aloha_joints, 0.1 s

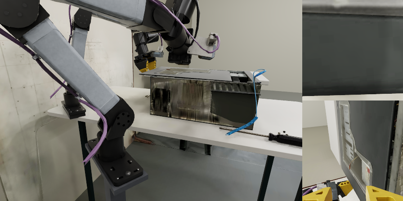R joints -3 54 41 -12 -32 76, 314 -161 260, 80 48 -36, -31 -19 -93, 25. L joints -6 103 90 -66 18 48, 366 141 166, 15 -32 -93, -83 -56 6, 88. Camera -134 -599 289, 54 78 -30, 82 -57 0
[-0.108, 1.793, 1.562, -1.150, 0.314, 0.832, 0.95, -0.059, 0.940, 0.717, -0.217, -0.556, 1.330, 0.27]

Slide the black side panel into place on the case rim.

[-0.123, 1.800, 1.568, -1.106, 0.285, 0.824, 0.96, -0.059, 0.940, 0.717, -0.217, -0.556, 1.330, 0.28]
